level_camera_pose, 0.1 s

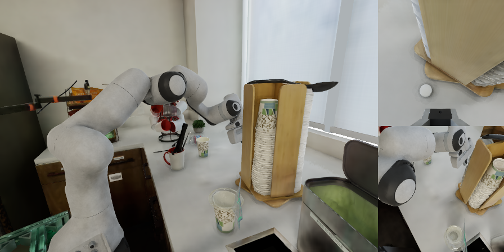R 290 391 925, 26 91 -33, -77 -1 -63, 0. Camera 519, -2 27 96, 100 6 0
R572598481526591467423499437000

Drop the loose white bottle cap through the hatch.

R576603481525591468423499437040
